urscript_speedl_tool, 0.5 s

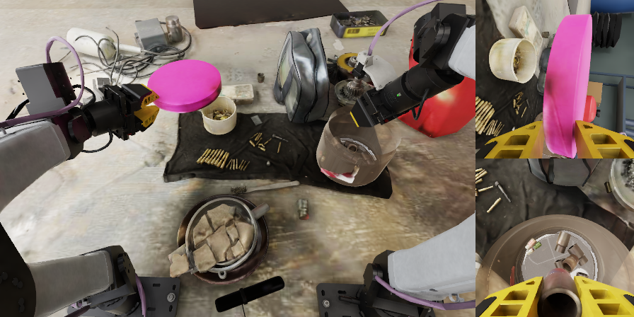R 260 398 411, -23 89 40, 88 1 48, 23. L -185 360 422, 63 31 71, 20 -95 24, 23. Camera 548, -2 80 60, 100 2 0

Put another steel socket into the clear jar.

speedl(in_tool([-0.042, 0.001, 0.094, -0.01, 0.00, 0.00]), a=5) # right
rq_move(255) # right
speedl(in_tool([0.000, 0.000, 0.000, 0.00, 0.00, 0.00]), a=5) # left
rq_move(255) # left
